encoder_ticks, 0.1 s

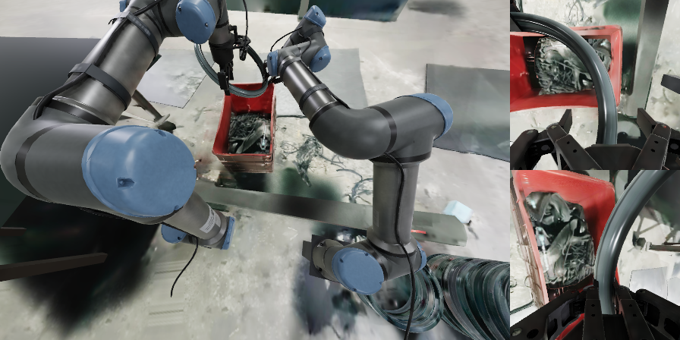R joints -62 -137 -49 -68 124 -150, 750 111 597, -6 60 -80, -2 80 60, 17. L joints -86 -101 -78 -92 93 87, 575 232 697, -2 5 -100, -99 -12 1, 88. Camera 50 -30 1125, 36 16 -92, 21 -97 -9
1344,489,1489,1272,3461,338,17,1073,901,1163,1001,3108,3036,88

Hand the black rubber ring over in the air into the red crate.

1344,489,1489,1272,3461,338,0,1071,904,1145,1017,3112,3034,88
